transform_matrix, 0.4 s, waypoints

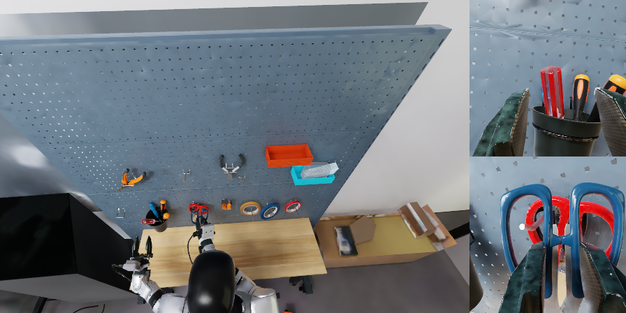R 337 103 269, 94 34 -1, 32 -91 -26, 25. L 248 332 289, 88 0 48, -3 -100 6, 45. Camera -47 -51 1145, 66 -1 -75, -2 -100 -1
right matrix: 0.097 0.322 0.942 0.337 -0.241 -0.911 0.336 0.103 0.966 -0.260 -0.011 0.269; gripper: 0.025
left matrix: -0.479 -0.034 0.877 0.248 0.068 -0.998 -0.002 0.332 0.875 0.059 0.480 0.289; gripper: 0.045

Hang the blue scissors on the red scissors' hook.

right matrix: 0.106 0.284 0.953 0.343 -0.286 -0.909 0.303 0.107 0.953 -0.304 -0.015 0.263; gripper: 0.000
left matrix: -0.479 -0.024 0.878 0.248 0.069 -0.998 0.010 0.332 0.875 0.065 0.479 0.288; gripper: 0.046
